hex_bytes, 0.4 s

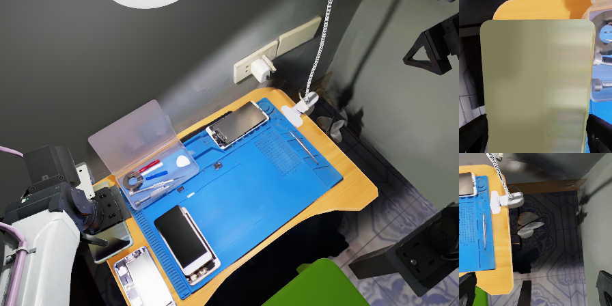R 336 401 385, -24 88 41, 85 -2 53, 90. L -256 624 155, -13 97 21, 88 1 48, 74. Camera 707, 0 90 43, 100 0 0

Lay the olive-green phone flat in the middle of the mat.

8008008008008008000006669787367697FAA514DD
